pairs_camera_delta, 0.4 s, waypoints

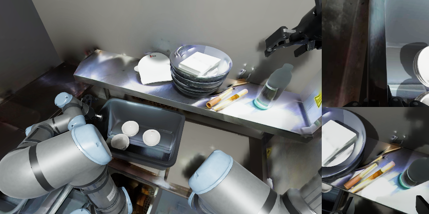R 362 -160 494, 0 24 97, 100 1 0, 87. L -385 82 1035, 23 38 90, 95 9 -28, 10. Camera 974, 2 -69 -72

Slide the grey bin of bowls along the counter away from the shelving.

L: position x=+155 y=+45 z=-46 rotation rx=+0.3 ry=-2.6 rz=-2.7 grip=-10
